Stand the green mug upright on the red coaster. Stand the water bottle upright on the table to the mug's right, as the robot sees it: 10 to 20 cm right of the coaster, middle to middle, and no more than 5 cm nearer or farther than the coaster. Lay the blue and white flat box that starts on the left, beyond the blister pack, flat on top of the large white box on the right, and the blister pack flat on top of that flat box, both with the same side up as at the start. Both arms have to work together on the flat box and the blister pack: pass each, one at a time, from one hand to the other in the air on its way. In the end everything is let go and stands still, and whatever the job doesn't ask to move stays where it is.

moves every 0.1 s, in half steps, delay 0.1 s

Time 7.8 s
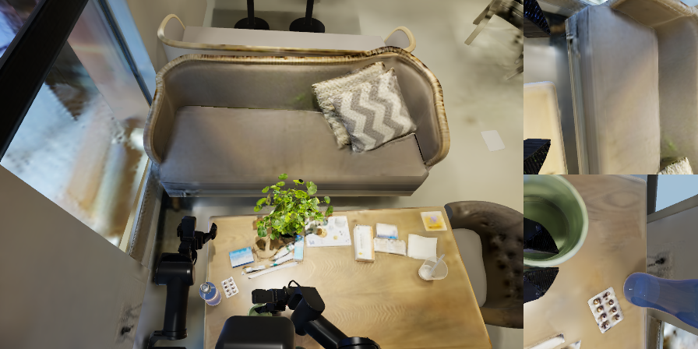C561 R490858298447584497495500600016e577781238 L428830379507562578599502489105e422785248

R604500562
R617500570
R615500570
R604508562
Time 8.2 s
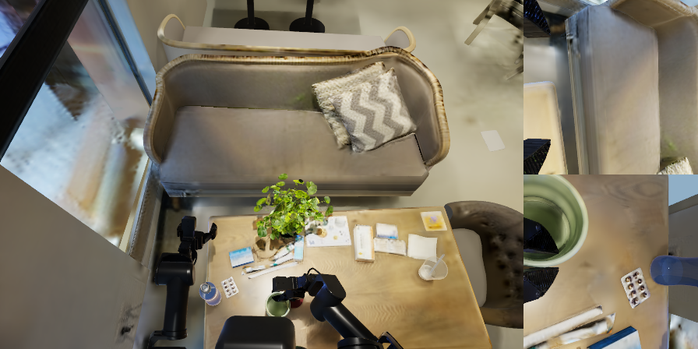C561 R510857310446584497495500600016e586777241 L428830379507562578599502489105e422785248

R595516555
R557534534
R531550518
R505542503
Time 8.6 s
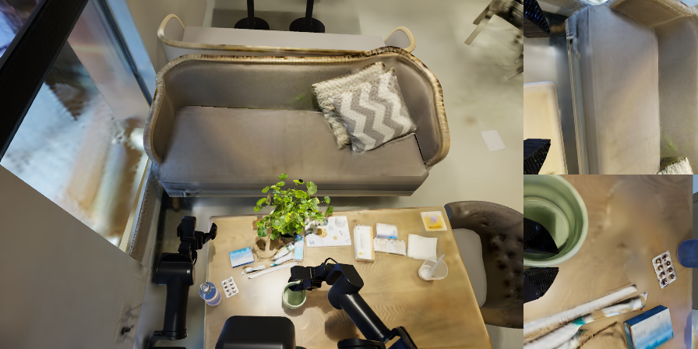C561 R523863317447585498496500600016e589775245 L428830379507562578599502489105e422785248

R500530498
R498516502
R500508500
R500504500500500500524
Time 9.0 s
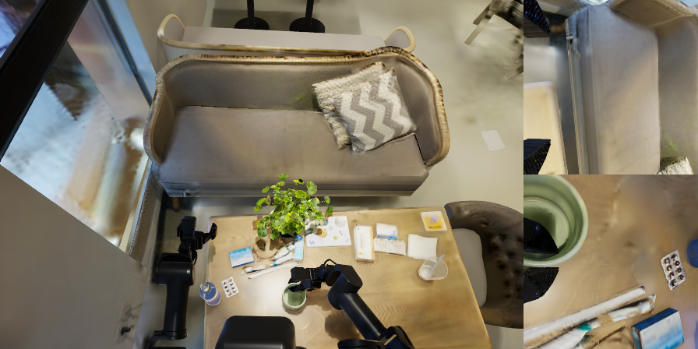C561 R523867317447585497496500600016e588776247 L428830379507562578599502489105e422785248

R500502500500500500524
R500502500500500500521
R500504500500500498509
hold
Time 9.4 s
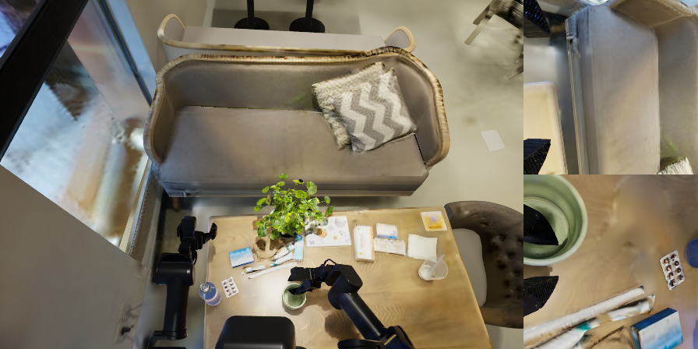C561 R523867317447585498495500600038e587776247 L428830379507562578599502489105e422785248

hold
hold
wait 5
R500488500
R500476500
